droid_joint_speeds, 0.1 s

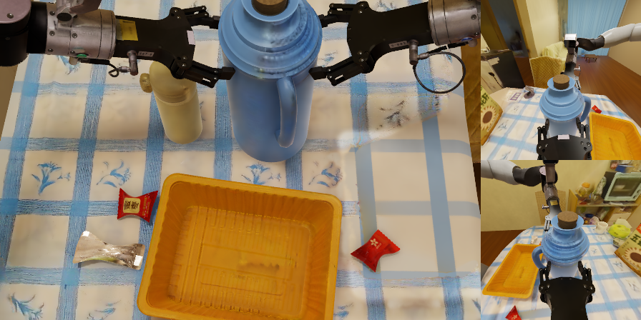R joints 82 38 -97 -56 68 -3 64, 546 -85 258, 7 90 -44, 100 -8 -1, 71. L joints -74 41 82 -69 -60 10 -52, 543 47 262, 16 -89 -43, -98 -18 0, 71. Camera 149 -10 849, 38 4 -93, 1 -100 -4

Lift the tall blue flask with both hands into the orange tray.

[0.05, 0.00, 0.01, 0.00, 0.01, 0.06, 0.02, 0.00, -0.04, 0.01, -0.01, -0.02, -0.01, 0.05, -0.02, 0.00]
